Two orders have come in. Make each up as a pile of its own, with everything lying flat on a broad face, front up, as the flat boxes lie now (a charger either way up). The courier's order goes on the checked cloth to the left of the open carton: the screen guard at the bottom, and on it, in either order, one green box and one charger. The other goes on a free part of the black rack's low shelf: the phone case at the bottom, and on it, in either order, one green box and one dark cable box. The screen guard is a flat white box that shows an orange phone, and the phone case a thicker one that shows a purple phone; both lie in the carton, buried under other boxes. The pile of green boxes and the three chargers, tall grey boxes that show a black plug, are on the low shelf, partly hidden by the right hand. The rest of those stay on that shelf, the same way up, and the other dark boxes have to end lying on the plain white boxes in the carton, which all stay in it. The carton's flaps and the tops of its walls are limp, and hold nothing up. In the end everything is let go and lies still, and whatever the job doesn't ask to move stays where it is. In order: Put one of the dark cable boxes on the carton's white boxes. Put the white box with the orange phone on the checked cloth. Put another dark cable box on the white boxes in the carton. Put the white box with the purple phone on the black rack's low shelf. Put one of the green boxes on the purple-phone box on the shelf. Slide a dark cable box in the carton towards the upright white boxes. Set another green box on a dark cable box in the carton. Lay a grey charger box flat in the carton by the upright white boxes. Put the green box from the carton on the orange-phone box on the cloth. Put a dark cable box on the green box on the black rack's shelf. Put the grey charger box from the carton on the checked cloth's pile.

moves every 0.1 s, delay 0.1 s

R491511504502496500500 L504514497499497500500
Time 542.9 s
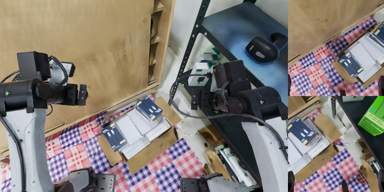C560 R557632320501587550600502495098 L436631327503587550600502491098

R482523509505492501500 L508529495498494499500
R476530509506489501500 L511538492497490499500
R484517501505491501500 L507524493498492499500
R484514502505491501500 L505523493499490500500
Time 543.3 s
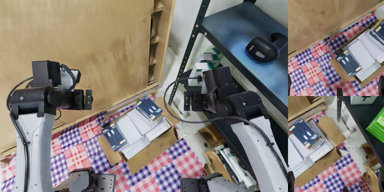C560 R552642324497585552600503502098 L439641325502589546600500495098

R480516507508490501500 L505527496500489500500
R475525509508488501500 L508536493498488500500
R483519503504491500500 L504525495498490500500
R484518503504491500500 L503525495499489500500
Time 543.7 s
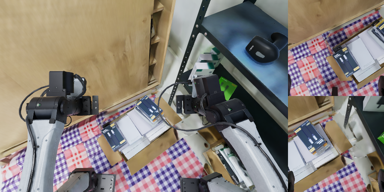C560 R546650327491582557599503511098 L441651323499590544600500503098

R480518509507490501500 L504526496500489500500
R476526509506488501500 L507534493498488500500
R481522505503490500500 L504526495499489500500
R480522505504489500500 L504528496498488500500
